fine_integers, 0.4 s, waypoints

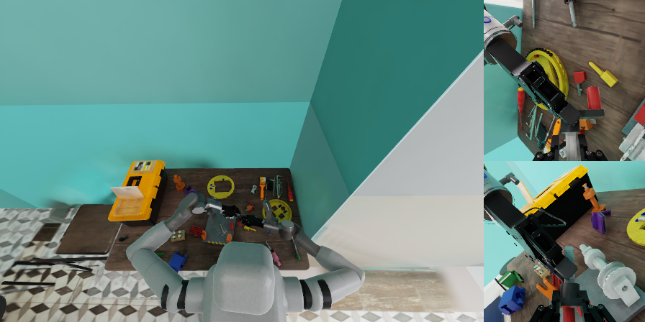R 366 15 181, 31 93 -17, 74 -35 -57, 22. L 384 36 201, 8 -68 -73, -20 71 -68, 21. Camera -48 -1 1192, 64 1 -77, 0 -100 -1
36590,1460,18120,-17463,-5676,-9184,2193,38445,3626,20114,-3387,28965,-11561,2105

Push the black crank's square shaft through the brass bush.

36604,1449,18104,-17465,-5677,-9187,0,38019,7777,24434,-3415,28955,-11547,2230
